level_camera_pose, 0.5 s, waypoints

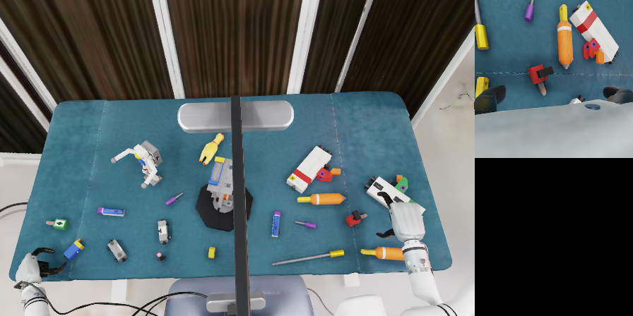R 416 1078 415, -45 78 43, 2 -48 88, 106, tips -15 67 144, -23 161 147, -24 69 86, -40 74 74, -55 78 62. L -566 1194 317, 43 71 56, -79 0 61, 52, tips -11 88 129, 2 133 152, 10 72 83, 28 75 80, 45 79 71. Camera 1238, -1 87 49, 100 1 0
R604770354455578543502452588106t500500500i500500500m500500500r500500500l500500500 L359799329543571556421500561052t500500500i500500500m500500500r500500500l500500500

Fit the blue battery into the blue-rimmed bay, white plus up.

R604770354455578543502452588105 L364807335544571555422500562049
